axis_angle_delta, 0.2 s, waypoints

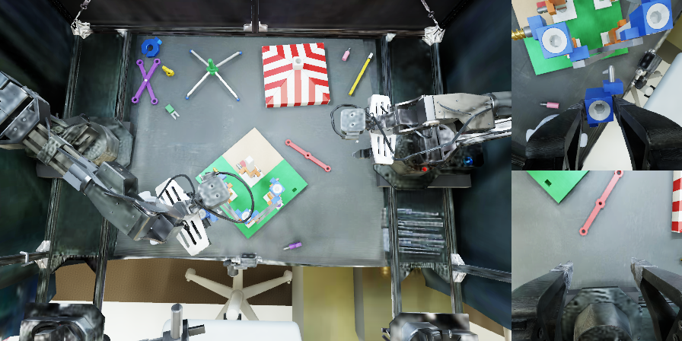R -7 -259 211, 1 33 -95, 100 0 1, 56. L -197 103 248, 10 -28 -96, -84 -54 7, 26. Camera -218 -22 935, 18 1 -98, 3 -100 0

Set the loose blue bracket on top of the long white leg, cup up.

right position: 0.0 0.0 0.0; rotation: -0.89 -0.42 0.17 0.1; gripper: 5.7
left position: 4.5 -3.8 5.7; rotation: -0.49 0.20 0.85 3.6; gripper: 0.0
